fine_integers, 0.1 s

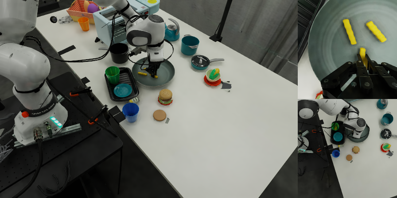R 566 -45 21, 0 1 -100, 97 22 0, 12. Camera 44 -638 791, 39 48 -78, 78 -63 0
56583,-4543,2141,-19561,-24537,-100,1165

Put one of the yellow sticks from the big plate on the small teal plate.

56548,-4421,2469,-19571,-24520,-111,0
